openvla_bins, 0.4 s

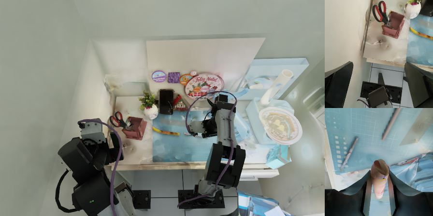R 253 122 939, -12 49 86, -22 -86 46, 25. L -204 136 662, -12 -41 90, 99 -14 6, 87. Camera 985, -2 -51 -86

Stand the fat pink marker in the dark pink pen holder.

88 105 96 132 90 171 0 128 128 128 128 128 128 255
